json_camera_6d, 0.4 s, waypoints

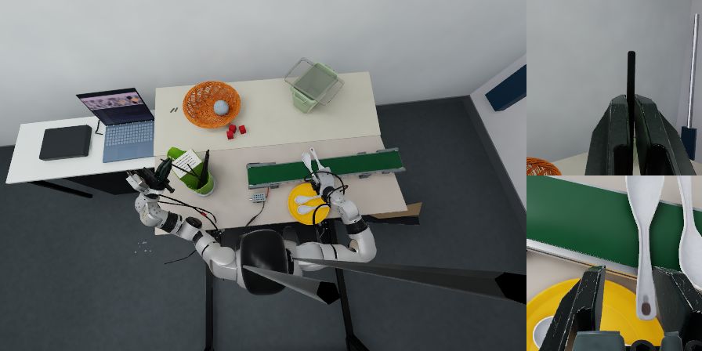R 219 18 899, -26 -42 87, 93 -34 11, 31. L -294 -42 663, 56 -80 -24, 73 61 -32, 4. Camera 987, -1 -30 -95
{"right": {"position": [0.219, 0.018, 0.899], "rotation": [-0.252, -0.839, -0.482, 0.932, -0.344, 0.111], "gripper": 0.031}, "left": {"position": [-0.294, -0.042, 0.663], "rotation": [-0.399, 0.000, -0.917, 0.729, 0.606, -0.317], "gripper": 0.004}}

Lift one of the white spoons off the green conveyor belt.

{"right": {"position": [0.237, 0.019, 0.902], "rotation": [-0.248, -0.862, -0.443, 0.944, -0.318, 0.092], "gripper": 0.032}, "left": {"position": [-0.302, -0.040, 0.663], "rotation": [-0.398, 0.006, -0.917, 0.735, 0.600, -0.316], "gripper": 0.000}}
